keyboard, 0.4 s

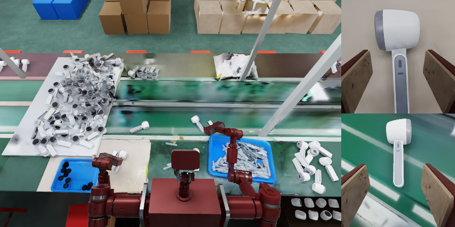R 279 1255 739, -35 73 60, 87 1 49, 46. L -405 1265 479, 14 89 43, 94 2 -35, 46. Camera 1363, -1 82 57, 100 1 0

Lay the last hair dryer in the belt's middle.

L> a5 f6 s18 q2 l1 x1
